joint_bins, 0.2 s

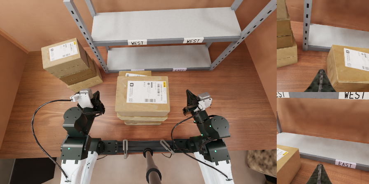R joints 8 10 11 -8 -9 -2, 237 -197 227, 96 27 -9, 27 -96 -1, 0. L joints -2 23 21 -20 6 -10, 245 216 224, 92 -14 -36, -8 -98 18, 0. Camera 50 10 786, 33 3 -94, -2 -100 -4

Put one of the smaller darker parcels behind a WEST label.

140 142 150 112 129 128 0 127 147 159 104 142 137 0
